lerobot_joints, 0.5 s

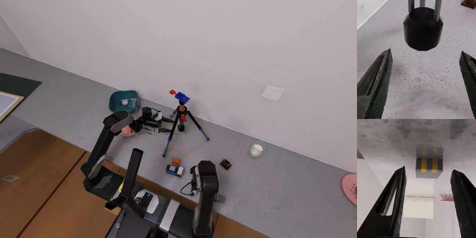R joints 26 105 -28 20 -39 -69, 179 -351 29, 10 -61 -79, 98 17 -1, 40. L joints -18 132 -63 -58 -51 14, 448 44 123, 29 -95 -14, -96 -29 0, 63. Camera -161 -277 1152, 54 24 -81, 41 -91 0
{"right_j1.pos": 25.6, "right_j2.pos": 105.5, "right_j3.pos": -27.7, "right_j4.pos": 19.6, "right_j5.pos": -39.4, "right_j6.pos": -69.3, "right_grip.pos": 45, "left_j1.pos": -18.2, "left_j2.pos": 132.3, "left_j3.pos": -63.4, "left_j4.pos": -57.7, "left_j5.pos": -51.4, "left_j6.pos": 13.6, "left_grip.pos": 71}

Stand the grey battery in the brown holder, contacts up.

{"right_j1.pos": 25.6, "right_j2.pos": 105.5, "right_j3.pos": -27.8, "right_j4.pos": 19.6, "right_j5.pos": -39.4, "right_j6.pos": -69.3, "right_grip.pos": 45, "left_j1.pos": -20.0, "left_j2.pos": 134.0, "left_j3.pos": -66.7, "left_j4.pos": -56.4, "left_j5.pos": -49.9, "left_j6.pos": 13.1, "left_grip.pos": 72}
